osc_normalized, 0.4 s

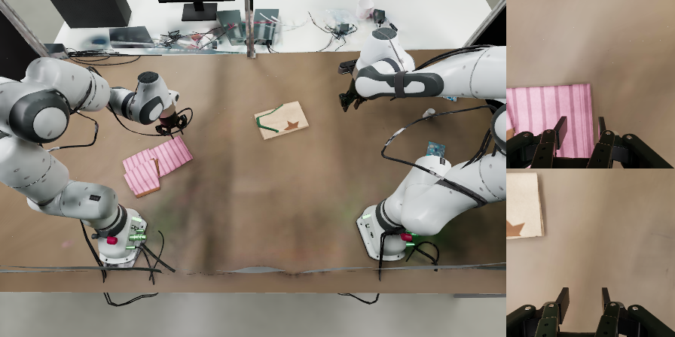R 434 -419 207, 0 -3 -100, 23 -97 3, 44. L 403 339 76, -1 -1 -100, 47 -88 0, 44. Camera -267 -25 1099, 43 1 -90, -1 -100 -2

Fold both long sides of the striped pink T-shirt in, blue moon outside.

[0.000, 0.001, 0.001, 0.000, 0.001, 0.005, 0.03, 0.000, 0.000, 0.000, 0.000, 0.000, 0.000, 0.02]
